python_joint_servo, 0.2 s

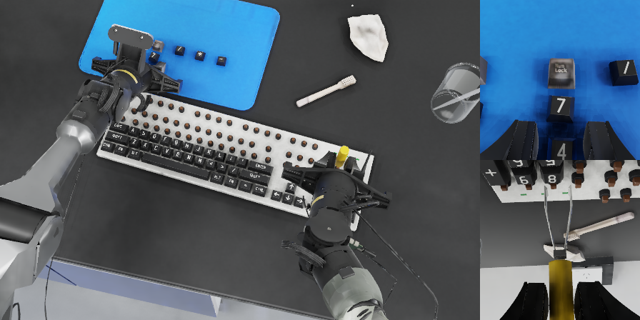R joints 31 112 -73 -71 30 -85, 477 -120 115, 80 -7 -59, 9 100 0, 13. L joints -5 142 -110 2 17 -2, 635 247 19, 73 -4 -69, -8 -100 -3, 24. Camera 114 -38 990, 36 8 -93, 21 -98 0
right.servo_j([0.548, 1.947, -1.276, -1.246, 0.524, -1.485])
right.gripper.move(0.013)
left.servo_j([-0.094, 2.475, -1.918, 0.043, 0.295, -0.034])
left.gripper.move(0.024)

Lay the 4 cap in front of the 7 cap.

right.gripper.move(0.000)
left.servo_j([-0.095, 2.441, -1.926, -0.007, 0.275, -0.022])
left.gripper.move(0.023)
